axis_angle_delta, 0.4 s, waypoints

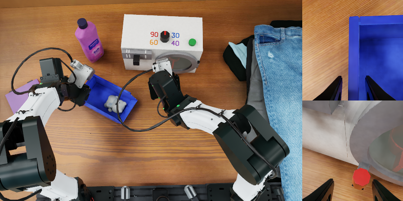R 404 -7 68, 79 18 -59, 24 -97 1, 41. L 368 258 39, 40 -26 -88, -52 -85 2, 25. Camera 28 28 894, 33 -1 -95, -2 -100 0

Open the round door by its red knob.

right position: 1.1 -0.1 -0.4; rotation: 0.23 -0.62 0.75 0.7; gripper: 3.9
left position: 0.1 0.0 0.3; rotation: 0.17 -0.99 0.01 0.5; gripper: 2.6
